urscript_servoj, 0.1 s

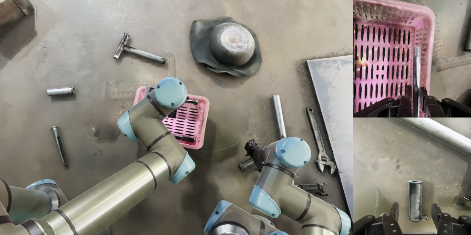R joints 63 -120 150 -120 -90 -147, 265 -284 72, 0 0 -100, -86 -50 0, 54. L joints 39 -80 117 -138 -80 48, 478 -1 112, 27 -3 -96, 96 -12 27, 16. Camera 196 -7 973, 24 0 -97, 2 -100 0
servoj([1.0979, -2.0901, 2.6110, -2.1017, -1.5647, -2.5648]) # right
rq_move(99) # right
servoj([0.6814, -1.4023, 2.0358, -2.4073, -1.3936, 0.8321]) # left
rq_move(209) # left

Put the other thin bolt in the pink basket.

rq_move(100) # right
servoj([0.6818, -1.3706, 2.0513, -2.4532, -1.3934, 0.8333]) # left
rq_move(254) # left
